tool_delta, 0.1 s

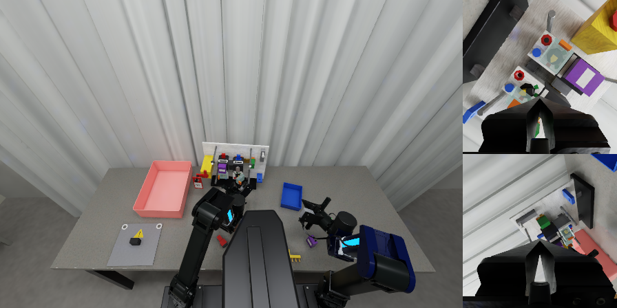R 311 757 440, -44 16 88, -39 85 -35, 0. L -1 816 578, -6 15 99, -60 -80 8, 0. Camera 996, -1 72 70, 100 1 0

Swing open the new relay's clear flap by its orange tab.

R500500500500500500500 L510494502502502491500
